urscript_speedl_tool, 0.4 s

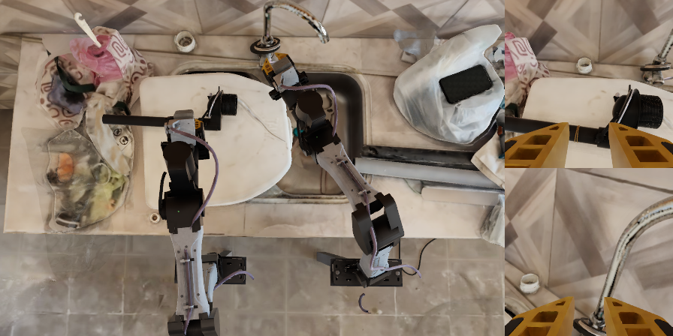R 51 1061 427, -47 6 88, 85 -22 47, 20. L -158 1029 254, -8 49 87, 100 1 9, 28. Camera 1343, 0 99 14, 100 0 0

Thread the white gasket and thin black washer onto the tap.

speedl(in_tool([0.002, 0.000, 0.002, 0.01, 0.01, 0.01]), a=5) # right
rq_move(202) # right
speedl(in_tool([0.000, 0.000, 0.000, 0.00, 0.00, 0.00]), a=5) # left
rq_move(178) # left
